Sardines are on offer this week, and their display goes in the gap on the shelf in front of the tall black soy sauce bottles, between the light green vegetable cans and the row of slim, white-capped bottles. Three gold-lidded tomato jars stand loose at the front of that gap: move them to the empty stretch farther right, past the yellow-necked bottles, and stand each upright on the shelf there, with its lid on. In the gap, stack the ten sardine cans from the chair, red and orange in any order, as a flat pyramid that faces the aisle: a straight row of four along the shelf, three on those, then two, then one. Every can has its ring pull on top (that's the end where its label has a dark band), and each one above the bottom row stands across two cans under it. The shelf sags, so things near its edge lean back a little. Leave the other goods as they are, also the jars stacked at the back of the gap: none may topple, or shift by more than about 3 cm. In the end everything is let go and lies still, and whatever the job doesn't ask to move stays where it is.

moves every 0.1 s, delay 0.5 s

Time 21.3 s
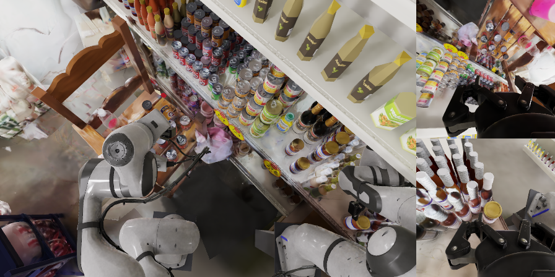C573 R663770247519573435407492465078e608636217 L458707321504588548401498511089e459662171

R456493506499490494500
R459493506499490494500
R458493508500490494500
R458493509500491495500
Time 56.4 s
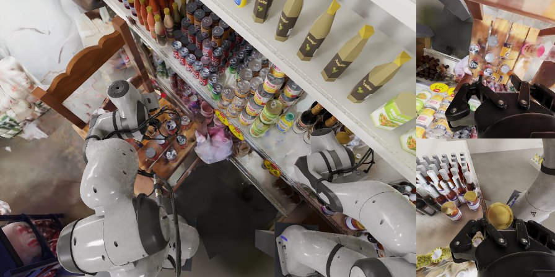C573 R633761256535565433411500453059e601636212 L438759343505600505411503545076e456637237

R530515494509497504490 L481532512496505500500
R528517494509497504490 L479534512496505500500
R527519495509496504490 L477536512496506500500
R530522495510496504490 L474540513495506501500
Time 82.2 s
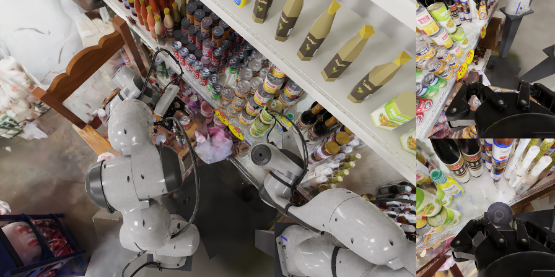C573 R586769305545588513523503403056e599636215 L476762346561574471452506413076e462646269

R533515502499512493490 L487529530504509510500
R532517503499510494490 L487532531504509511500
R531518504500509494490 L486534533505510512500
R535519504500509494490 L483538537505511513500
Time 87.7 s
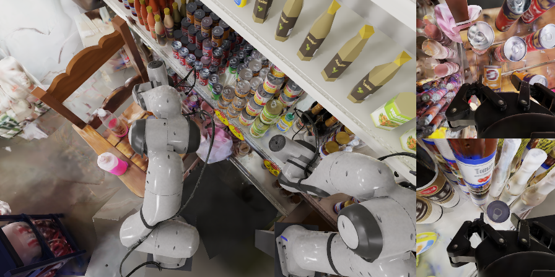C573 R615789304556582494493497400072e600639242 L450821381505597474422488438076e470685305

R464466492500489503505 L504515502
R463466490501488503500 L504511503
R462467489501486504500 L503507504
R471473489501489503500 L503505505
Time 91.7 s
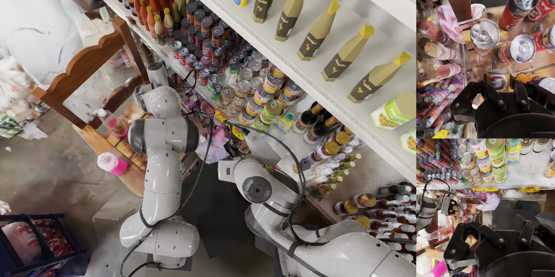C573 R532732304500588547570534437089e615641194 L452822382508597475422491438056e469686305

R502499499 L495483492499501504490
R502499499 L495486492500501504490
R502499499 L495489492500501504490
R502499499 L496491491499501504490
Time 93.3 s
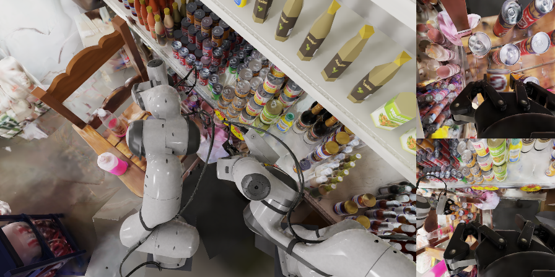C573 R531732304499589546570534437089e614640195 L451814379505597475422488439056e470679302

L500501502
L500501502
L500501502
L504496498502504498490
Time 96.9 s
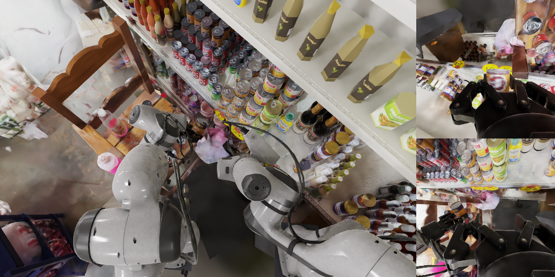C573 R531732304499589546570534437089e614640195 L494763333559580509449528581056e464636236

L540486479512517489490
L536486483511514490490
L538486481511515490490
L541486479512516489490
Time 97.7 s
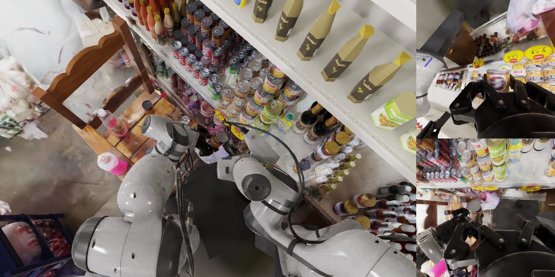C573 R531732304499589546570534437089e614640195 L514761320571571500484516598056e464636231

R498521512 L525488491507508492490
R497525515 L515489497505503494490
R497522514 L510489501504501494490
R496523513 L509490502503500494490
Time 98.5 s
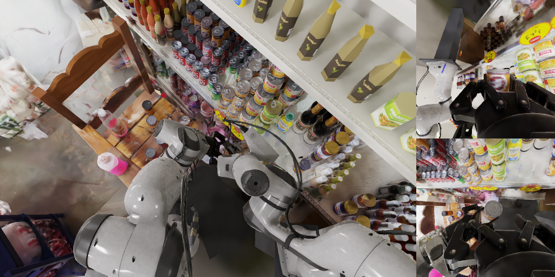C573 R532738306500590544569532436089e611639199 L528759310576564491509503600056e465636230

R495514507503501502500 L503496501
R495513506503501502500 L501498501
R495513506502501502500
R495513505502501502500
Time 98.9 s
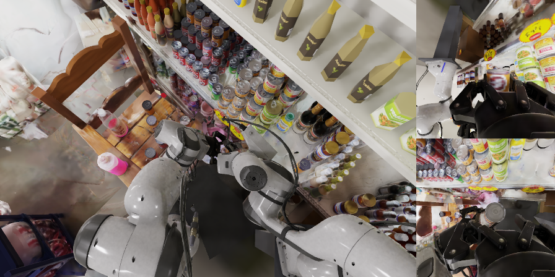C573 R532742309500590544570531436089e608638202 L529758311578562492509501600056e465636230

R494510504502501502500
R494507503503501502500
R494505502503501502500
R494503502503500502500
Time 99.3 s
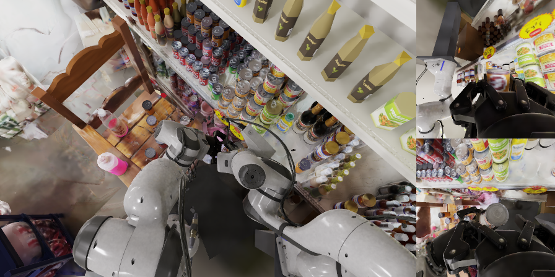C573 R532745311501590544570531436089e606637205 L530757311579561493509500600056e465636229

R494503502502500502500
R494503502502500502500
R496504501
R497504500
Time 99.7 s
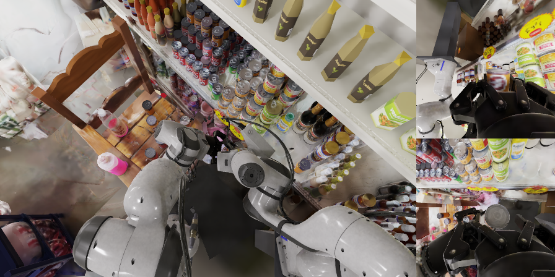C573 R533747311501590544570531436089e604637207 L530757311579561493509500600056e465636229

R499502499501501501460
R500501499500501500460
R501499499500500500460
R501499500500500500460
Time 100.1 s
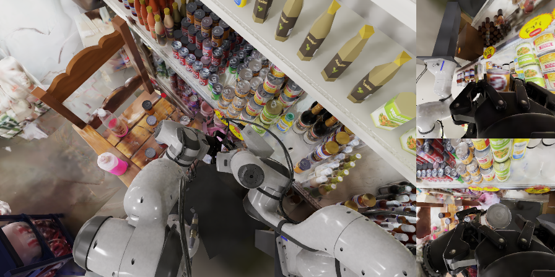C573 R532747312500589545570532437089e604637207 L530757311579561493509500600056e465636229

R501499500500500500460
R502499500500500500460
R502499500500500500460
R502499500500500500460
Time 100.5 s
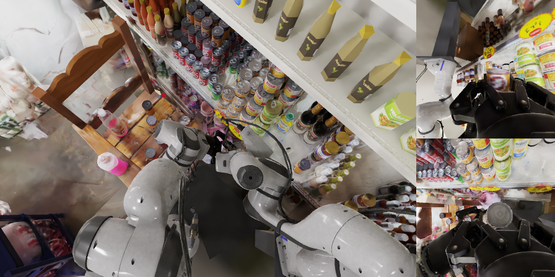C573 R531748312499589546569534436070e603637208 L530757311579561493509500600056e465636229

hold
hold
hold
hold
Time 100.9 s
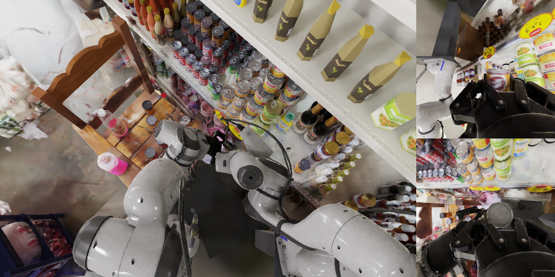C573 R531748312499589546569534436056e603637208 L530757311579561493509500600056e465636229

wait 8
L498501500
L498501500
L498502500
L498502500
L498502500
L498502500500499501520
L498502500500499501520
L498502500500499501520
R498499499 L500501498500500501512
R495498500 L504501496
R493498501 L504500495
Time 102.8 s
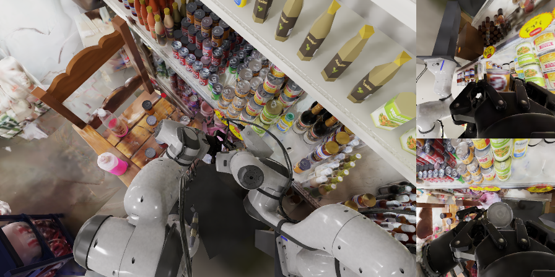C573 R531748312499589546569534436056e603637207 L530756311579560492509500600056e465636229

R493499500 L504500495
R494500501 L504500496
R495500501 L503500497
R496500502 L502499499
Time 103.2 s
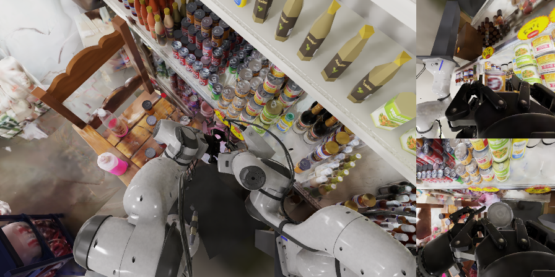C573 R533748312499589546569534436056e604637207 L529757312579560494507501600076e465636230

R497501502
R497502501
R498502501 L493494501
R499502501 L487489501
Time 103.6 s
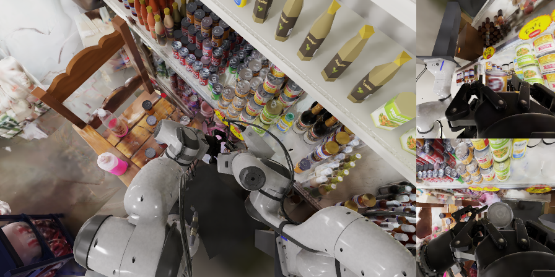C573 R532748311499589546570534437056e604637206 L530757311579561492509501600076e465636230

R503496501 L475481502
R506489500 L465473504
R508486500 L465472502
R517486499500503498490 L462483505500500501500
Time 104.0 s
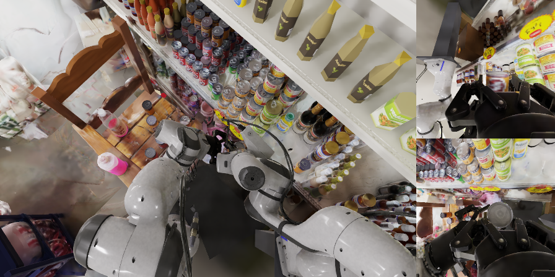C573 R531747312499589546570534437056e604637207 L530757311579561492509501600076e464636229

R525488498499506497490 L460495508501500504500
R531490497498509497490 L458504511500501507500
R534497497497511496490 L458511514500501508500
R536503498497513496490 L458516519500500510500
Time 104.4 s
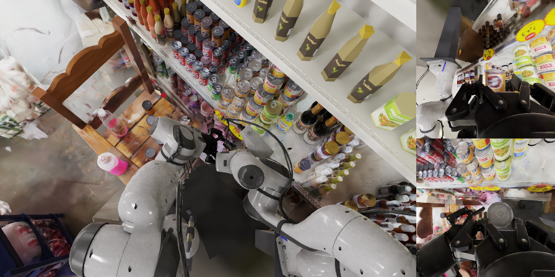C573 R531747312499589546569534436056e604637207 L524754312577563493509501600076e463636226

R538508498496515496490 L459522522500500511500
R530507500498513497490 L470519519499500508500
R531509500498514497490 L470521519499501508500
R532512500497515496490 L467524520499501509500
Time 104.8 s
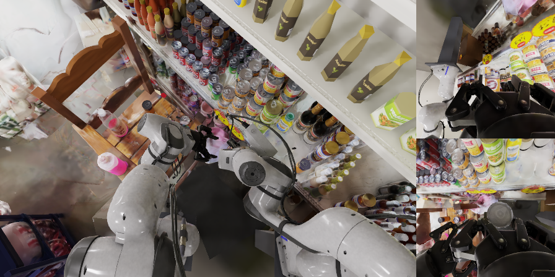C573 R536745312504590543566530431056e605637205 L512752314573568494509499600076e462637222

R536515500496517495490 L461527522500501511500
R529513501497513496490 L469522518499501508500
R528513502498514496490 L468523518499501509500
R530514503497515496490 L465525518499500511500
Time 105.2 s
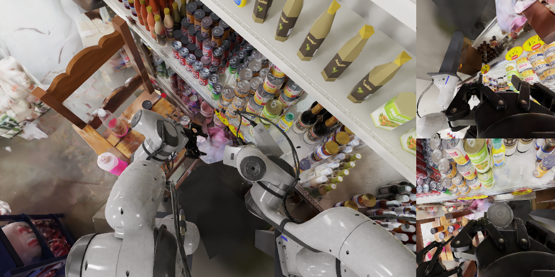C573 R544747311513591539558525423056e605637205 L501757318565576495509499600076e463636225

R534516503497517495490 L460528520499500512500
R527512504498513495490 L468523516499500509500
R528513505498513495490 L468524516499501509500
R530514505498514494490 L465527516499501511500
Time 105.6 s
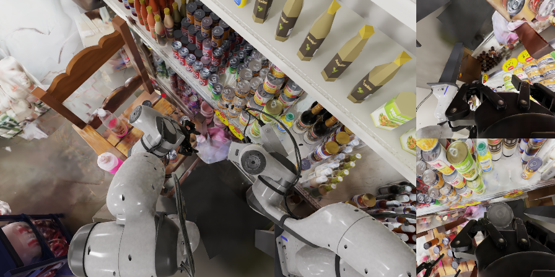C573 R553752311521592532547518414056e604637207 L491764323555583496509498600076e463636231

R536516506497516493490 L460530518499501513500
R530512506498513494490 L468525514498500510500
R531514508498513494490 L467527514498500510500
R533516508498514493490 L464528514498500512500
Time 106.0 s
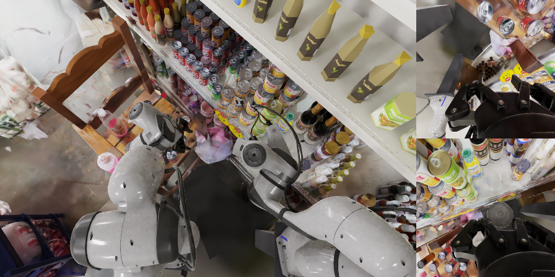C573 R561757311528593524536513408056e602637210 L482769328544590498509498600076e463636237

R538518509498515492490 L458532515498501514500
R531514508499512494490 L467527512498501510500
R533516509498513494490 L466528512498500510500
R535517509498514493490 L462530513498500512500
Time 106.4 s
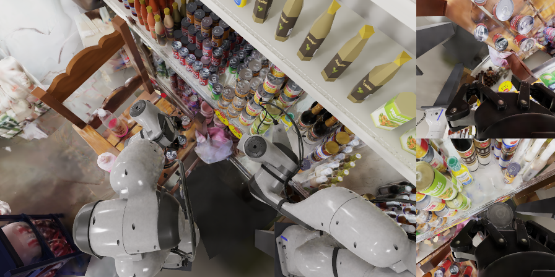C573 R568761310534593516525508403056e600636215 L474775331534594499510497599076e463637242

R540520510497516492490 L456533514499500514500
R533516509498512493490 L464529510498500511500
R534518509497512493490 L464532509498500511500
R536519509497513493490 L462535510498500512500
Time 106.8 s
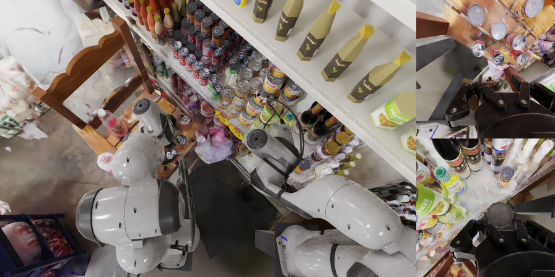C573 R576767311539592507511503401056e598636223 L464781336520598500511497599076e463638250

R541521509497515492490 L458538511498500514500
R534516509498512493490 L466533508497500510500
R534518508498511494490 L474540505497500507500
R534519507499509494490 L481545503497500505500
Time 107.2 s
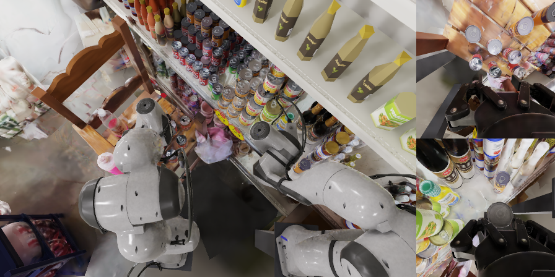C573 R584772312543590498499499400056e597637230 L456787339508600502511497599076e462640256

R535519505499509494490 L482549501497500505500
R533517504499507494490 L484546500496500504500
R529516504500505495490 L485535500496500503500
R524515503501503495490 L486524500496500502500
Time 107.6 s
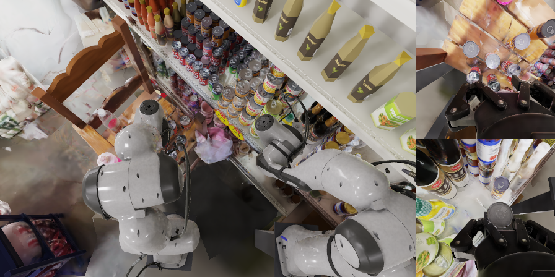C573 R593778314546588488485494401056e597639240 L446795343496600504511497599076e461644265

R521514502502502496490 L487515499497500502500
R518513502502501497490 L488510497497500502500
R515511503503500498490 L488508496497500502500
R513510504503500499490 L489509495497500501500
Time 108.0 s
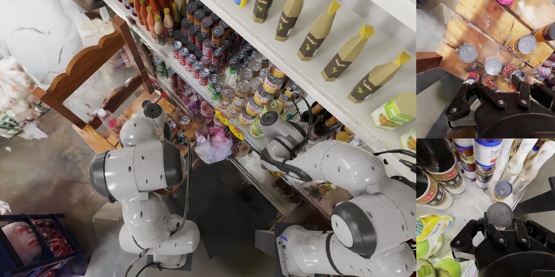C573 R599783314547586482478492403056e597641246 L445804343493600504511497599076e461648273

R511510503503500499490 L490508495497500501500
R510511503503500499490 L493507496
R510511502503499499490 L496504498
R510510502503499499490 L499501499
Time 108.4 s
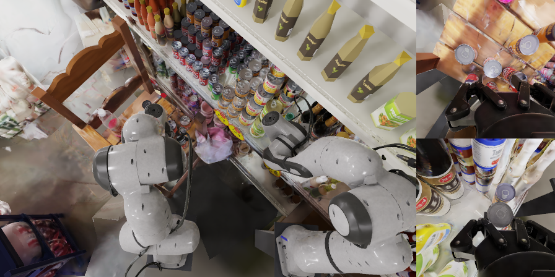C573 R604787314549585480476491403056e597643250 L444806344492600504511497599076e462650277

R509507502503500499490
R509505502503500499490 L501498499
R508503503503500498490 L501498499
R508502503504500498490 L501498499
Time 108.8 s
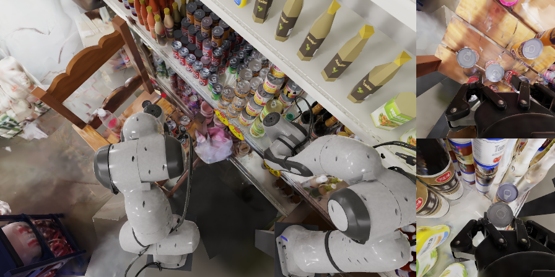C573 R605789314549585479476491403056e597643252 L442808343491600502511499599076e462651278

R508502503504499499490 L501498499
R508501503503499499490 L501498499
R506501501 L501498499
R505501498 L501498499
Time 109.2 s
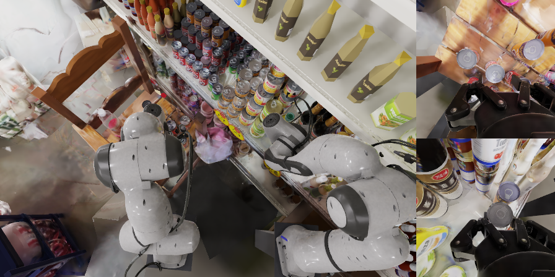C573 R605791314549585479476490403056e597644254 L441809343491600501511500599076e462652279

R502501497 L501498499
R501501497 L501498499
L501498499
L501499499
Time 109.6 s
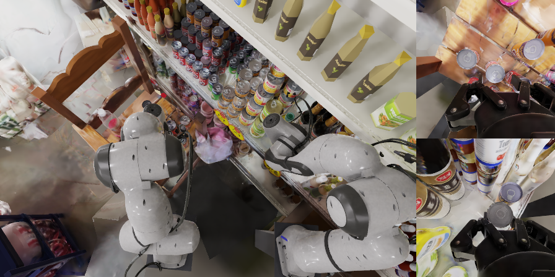C573 R606791315550585481476492403056e598644254 L441809343491600501511500599076e462652279

R500498500
R500498500
R500498500 L501500498
R500498500 L501500498
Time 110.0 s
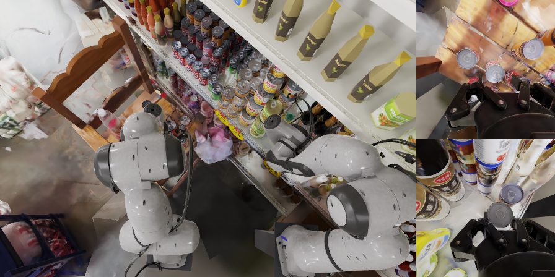C573 R607792314550585482476493403056e598644254 L441809343491600501511500599076e461652278

R500498500
R500498500
R500498500
hold
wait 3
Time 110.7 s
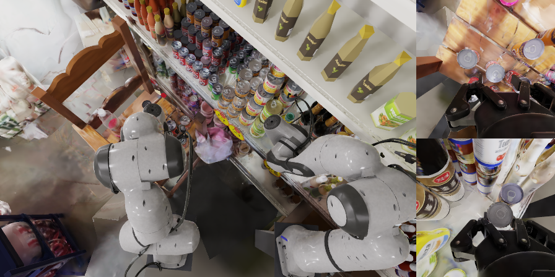C573 R607792314550585482476493403056e598644254 L442809343491600501511500599076e461652278

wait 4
R500500500500500500517 L500510501
R500500500500500500517 L499519500
R496493501500500500517 L498529501
R492487502500500500510 L497537502
R483476500 L496538503
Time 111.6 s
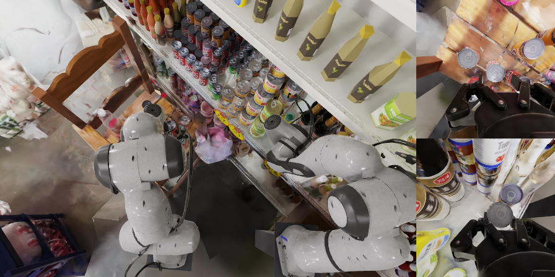C573 R607792314550585482476494403056e598644254 L442808343491600501512500599076e462652278

R476467496499499501500 L495536506
R476470494 L495528508
R475471483498498502500 L496520509
R474474472497497504500 L496513509
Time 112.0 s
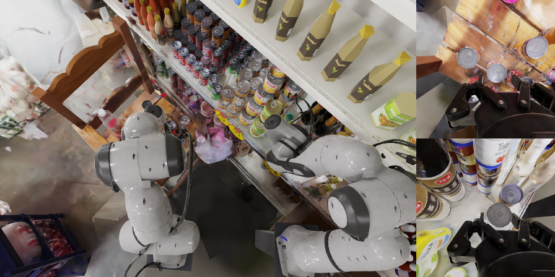C573 R607791315550585483476494403072e598643253 L442811342491600500512501599076e461653280

R473476463497497506500 L497509509
R472475458498496507500 L497508508
R472474456498496507500 L497508508
R473474454499495507500 L498508506
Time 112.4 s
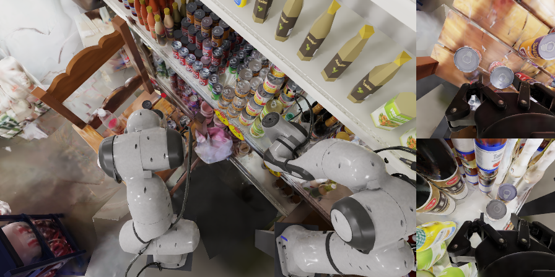C573 R602783316549586485477496403072e597641246 L442819341491600500512501599076e461657285

R480480464499496505500 L498506504
R480480464499496505500 L499504502
R478480463498496506500
R474478460498496507500
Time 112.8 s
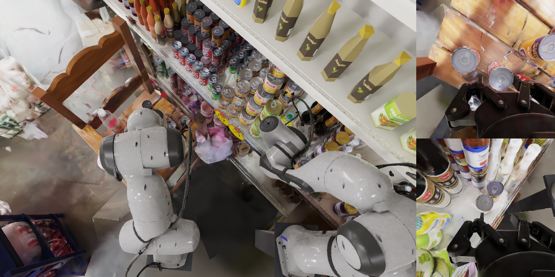C573 R594777308545588486479495402072e597638235 L441820342491600500512501599076e461659287

R479482468498496506500 L501498500
R479480467499496506500 L501498499
R478479464499496506500 L500498499
R474477460499495507500 L500498499
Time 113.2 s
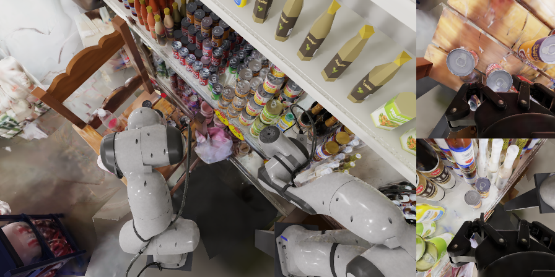C573 R588771298541591489483495402072e599636220 L441822343491600501511500599076e460660288

R479481468499496506500 L500498499
R478480467499495506500 L500498499
R477480464499495507500 L500498499
R473478460499495508500 L500498499
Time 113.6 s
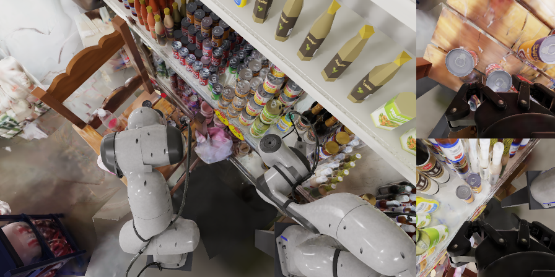C573 R583766290536593490486495401072e602637207 L441822343491600501511500599076e460661289

R479482468499496507500 L500498499
R479480467499495507500 L500498499500500500460
R478479464499495507500 L500498499500500500460
R473476460499494508500 L500498499500500500460
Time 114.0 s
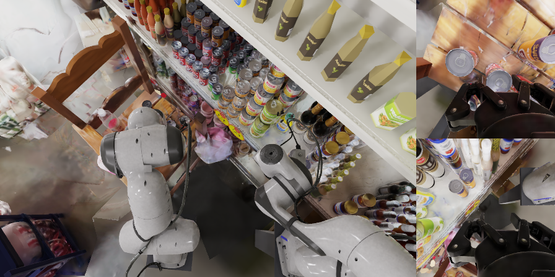C573 R577761281531595492489495401072e608640195 L441822343491600501511500599076e460661289

R478481467499495507500 L500498498500500500460
R478480466500495507500 L500499498499500500460
R477479464499496508500 L500499498500500500460
R474477460499495509500 L500499499500500500460
